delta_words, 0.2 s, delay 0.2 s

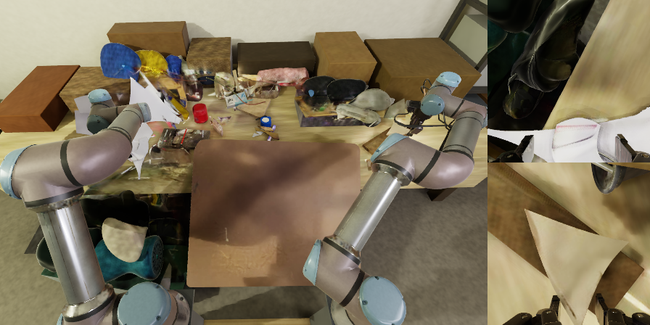R 820 867 891, 4 100 8, 34 -8 94, 42. L -576 870 779, 1 100 -6, -47 6 88, 88. Camera 922, -2 78 63, 100 2 0

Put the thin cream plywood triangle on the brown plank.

R down 22 away 4 tipaway 0 close 40
